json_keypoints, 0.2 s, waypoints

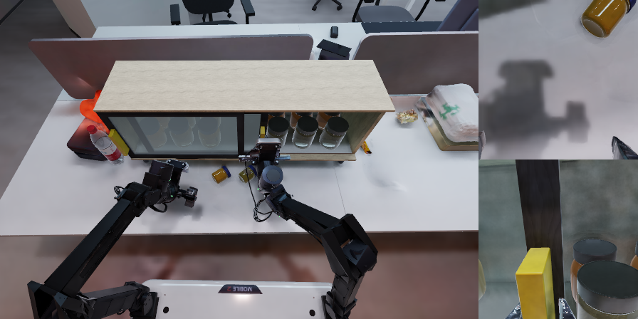R 491 -78 241, 100 5 7, 5 -100 -4, 20. L 332 204 154, 45 -14 -88, -28 -96 1, 88. Camera 6 -15 891, 52 2 -85, 2 -100 -1
{"right": {"points": [371.5, -83.9, 232.1, 490.1, -58.2, 241.9, 492.1, -98.2, 240.1]}, "left": {"points": [277.2, 221.1, 260.1, 316.5, 152.4, 155.1, 346.6, 255.9, 153.9]}}

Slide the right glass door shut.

{"right": {"points": [372.5, -159.1, 210.0, 492.3, -138.5, 211.3, 492.6, -177.9, 210.7]}, "left": {"points": [276.8, 220.7, 260.0, 316.1, 151.4, 155.2, 346.5, 255.6, 153.9]}}
